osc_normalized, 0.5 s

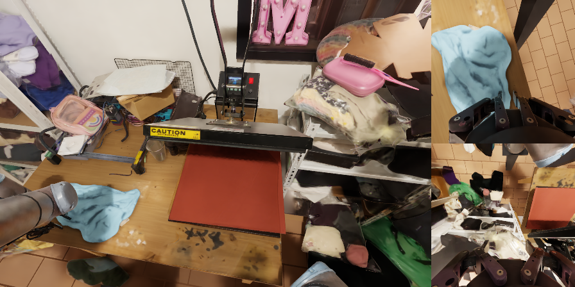R 368 -368 434, 47 -1 -88, 2 100 -1, 87. L 242 602 34, 2 0 -100, -95 33 -2, 30. Camera 73 1 752, 61 11 -78, 11 -99 -5

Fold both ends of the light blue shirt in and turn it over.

[0.000, 0.000, 0.000, 0.000, 0.000, 0.000, -0.99, 0.001, -0.003, 0.097, -0.001, 0.002, 0.006, 0.06]
